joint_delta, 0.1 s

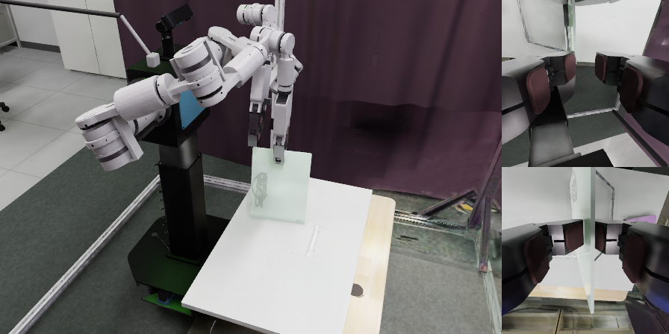R joints 23 102 7 -61 -69 -100 69, 433 -21 251, -2 4 -100, -10 99 4, 14. L joints -163 -107 140 -107 -73 117 -116, 337 -37 318, 2 -37 -93, 11 -92 37, 39. Camera 787 -1302 1131, -28 78 -56, 94 34 0

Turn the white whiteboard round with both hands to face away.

R491501514500484489506499 L495498496505497501500498
